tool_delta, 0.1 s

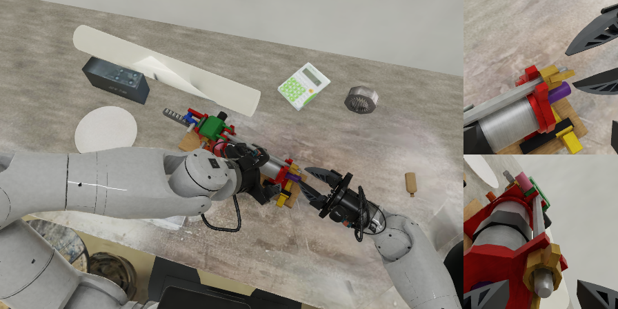R 202 811 277, -79 7 61, 30 -81 49, 42. L 82 719 259, 57 74 35, 53 -1 -85, 89. Camera 965, 0 92 39, 100 0 0

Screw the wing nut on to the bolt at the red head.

R498501499502508520503 L500500500500500500501
